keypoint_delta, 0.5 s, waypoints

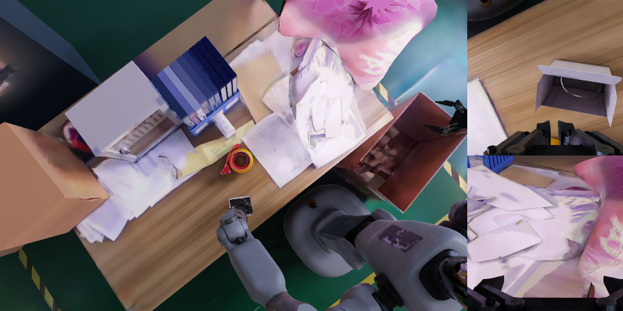R 765 1135 265, -71 58 40, 49 -1 87, 102. L 31 1219 -96, 15 96 24, -95 21 -24, 9. Camera 1390, -1 100 8, 100 1 0

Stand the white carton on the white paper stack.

L602506505397488458385499520
